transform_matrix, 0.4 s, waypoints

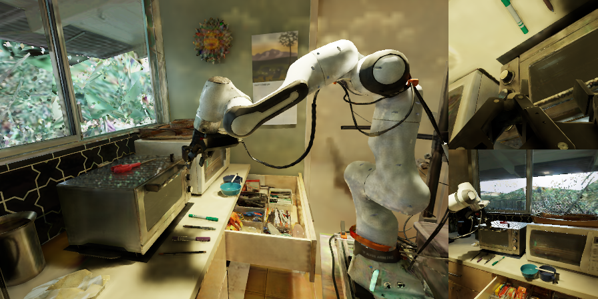R 619 36 267, 42 -20 -88, 49 87 4, 53. Camera 203 765 517, 36 -90 -23, -93 -36 -4
matrix: -0.759 0.495 0.423 0.619 0.455 0.868 -0.199 0.036 -0.466 0.042 -0.884 0.267; gripper: 0.053

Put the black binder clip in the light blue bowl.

matrix: -0.571 0.765 0.300 0.703 0.680 0.645 -0.349 0.015 -0.460 0.005 -0.888 0.315; gripper: 0.054
